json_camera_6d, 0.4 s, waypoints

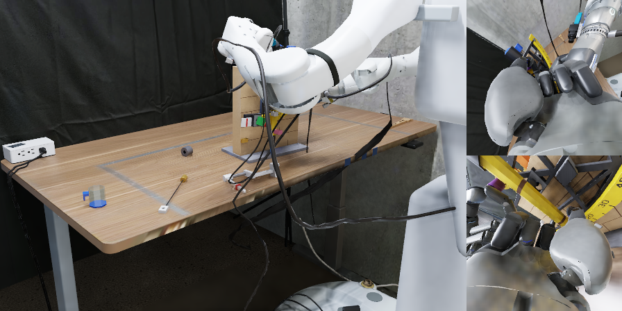R 126 -173 1467, -56 -33 76, 82 -12 55, 34, tips -83 -141 224, -79 -183 225, -38 -138 130, -17 -140 127, 0 -149 119. L 139 -278 1399, 62 -50 60, 16 84 52, 0, tips -46 168 211, -50 174 215, -22 149 125, -2 151 121, 15 158 110. Camera 496, 0 -95 -32
{"right": {"position": [0.126, -0.173, 1.467], "rotation": [0.091, -0.935, -0.342, 0.824, -0.123, 0.554], "gripper": 0.034, "thumb": [-0.083, -0.141, 0.224], "index": [-0.079, -0.183, 0.225], "middle": [-0.038, -0.138, 0.130], "ring": [-0.017, -0.140, 0.127], "little": [0.000, -0.149, 0.119]}, "left": {"position": [0.139, -0.278, 1.399], "rotation": [0.765, 0.229, -0.602, 0.161, 0.837, 0.523], "gripper": 0.000, "thumb": [-0.046, 0.168, 0.211], "index": [-0.050, 0.174, 0.215], "middle": [-0.022, 0.149, 0.125], "ring": [-0.002, 0.151, 0.121], "little": [0.015, 0.158, 0.110]}}

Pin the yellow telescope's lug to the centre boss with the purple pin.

{"right": {"position": [0.126, -0.173, 1.467], "rotation": [0.091, -0.935, -0.343, 0.824, -0.123, 0.553], "gripper": 0.036, "thumb": [-0.083, -0.141, 0.224], "index": [-0.078, -0.182, 0.224], "middle": [-0.038, -0.138, 0.130], "ring": [-0.017, -0.140, 0.127], "little": [0.000, -0.149, 0.119]}, "left": {"position": [0.123, -0.283, 1.412], "rotation": [0.776, 0.232, -0.586, 0.150, 0.835, 0.530], "gripper": 0.000, "thumb": [-0.046, 0.168, 0.211], "index": [-0.050, 0.174, 0.215], "middle": [-0.022, 0.149, 0.125], "ring": [-0.002, 0.151, 0.121], "little": [0.015, 0.158, 0.110]}}
